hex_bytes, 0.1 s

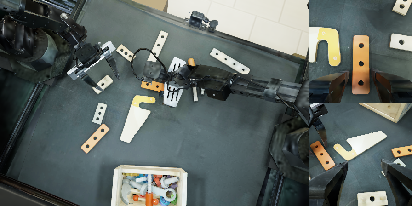R -140 668 186, 54 53 -65, -77 0 -63, 53. L 25 766 195, -41 91 10, 23 0 97, 38. Camera 779, 0 98 18, 100 0 0

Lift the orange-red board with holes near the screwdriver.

80080080080080080023A8038157FF800800800C18
